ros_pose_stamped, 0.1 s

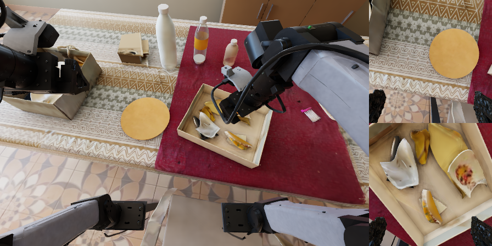R 294 -162 172, 18 7 -98, 54 -84 4, 94. L 275 275 296, 45 -1 -89, 0 -100 1, 94. Camera 47 -3 556, 46 1 -89, 2 -100 0
right_pose: {position: {x: 0.2936, y: -0.1621, z: 0.1719}, orientation: {x: -0.955, y: -0.281, z: -0.095, w: 0.007}}
right_gripper: {position: 0.0940}
left_pose: {position: {x: 0.2746, y: 0.2748, z: 0.2958}, orientation: {x: 0.973, y: 0.001, z: 0.229, w: 0.006}}
left_gripper: {position: 0.0940}

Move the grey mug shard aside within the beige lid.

right_pose: {position: {x: 0.2964, y: -0.1411, z: 0.1440}, orientation: {x: -0.935, y: -0.349, z: -0.060, w: -0.003}}
